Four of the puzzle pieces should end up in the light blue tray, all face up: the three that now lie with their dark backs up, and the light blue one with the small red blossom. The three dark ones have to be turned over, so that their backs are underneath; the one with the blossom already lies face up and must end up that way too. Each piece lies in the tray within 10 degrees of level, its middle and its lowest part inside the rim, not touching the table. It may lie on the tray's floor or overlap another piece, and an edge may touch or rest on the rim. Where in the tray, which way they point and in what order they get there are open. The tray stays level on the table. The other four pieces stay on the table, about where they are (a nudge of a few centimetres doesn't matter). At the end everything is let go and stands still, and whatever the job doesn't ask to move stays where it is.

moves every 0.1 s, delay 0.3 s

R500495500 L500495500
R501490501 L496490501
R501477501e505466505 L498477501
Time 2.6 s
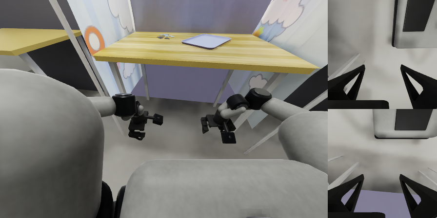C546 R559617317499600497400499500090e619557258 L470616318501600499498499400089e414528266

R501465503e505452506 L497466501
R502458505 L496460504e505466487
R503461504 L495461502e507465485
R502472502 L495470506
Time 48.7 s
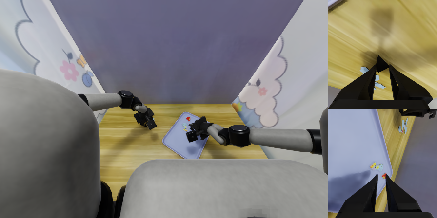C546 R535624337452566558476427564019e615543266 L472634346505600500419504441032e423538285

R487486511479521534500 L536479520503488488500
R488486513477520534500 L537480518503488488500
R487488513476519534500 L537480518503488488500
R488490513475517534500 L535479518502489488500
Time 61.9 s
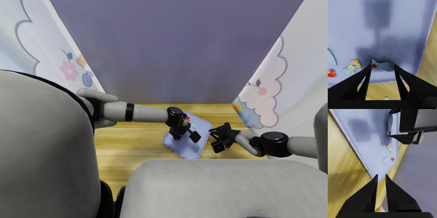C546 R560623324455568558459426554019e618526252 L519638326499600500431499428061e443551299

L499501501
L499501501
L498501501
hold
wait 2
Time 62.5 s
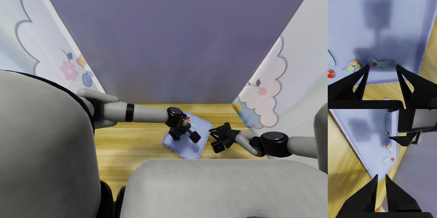C546 R560623324455568558459426554019e618526252 L519638326500600500431500428068e443551299

L500493500
L500485500
L495468499
L491453499
L482447504
L476448503
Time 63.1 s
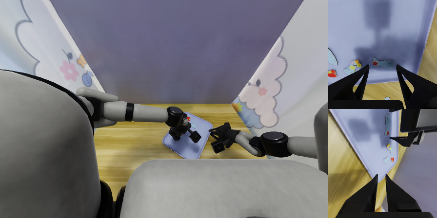C546 R560623324455568558459426554019e618526252 L519633325500600499430499429068e441547298

L480462501
L487475500
L494488498
L500494496
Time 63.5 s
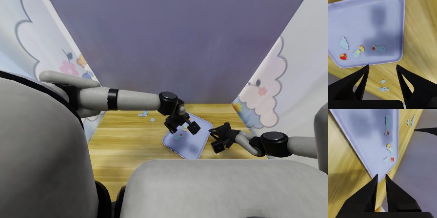C546 R560623324455568558459426554019e618526252 L512614327500600501431501428068e434536295

L500497498
L501497498
L501497498
L501497498
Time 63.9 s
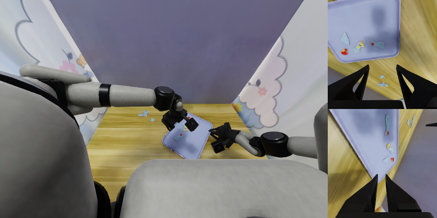C546 R560623324455568558459426554019e618526252 L511613326500600500431500428068e432533293

L501497499
L500497499
hold
hold
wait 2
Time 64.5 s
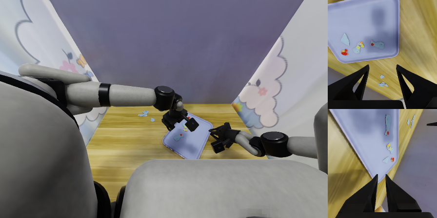C546 R560623324455568558459426554019e618526252 L511612326500600500430500428068e432533293

hold
hold
hold
hold
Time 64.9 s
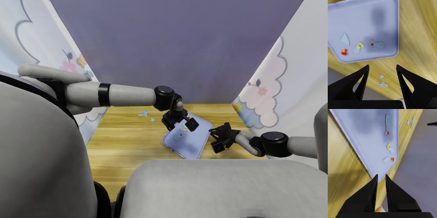C546 R560623324455568558459426554019e618526252 L511612326500600500430500428068e432533293

hold
hold
hold
hold
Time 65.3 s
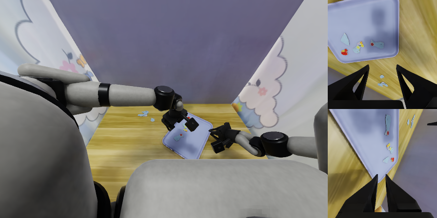C546 R560623324455568558459426554019e618526252 L511612326500600500430500428068e432533293

hold
hold
hold
hold
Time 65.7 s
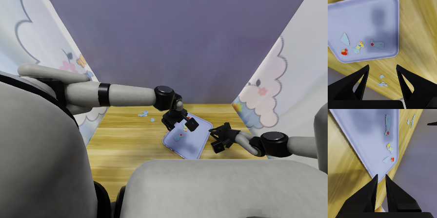C546 R560623324455568558459426554019e618526252 L511612326500600500430500428068e432533293

done
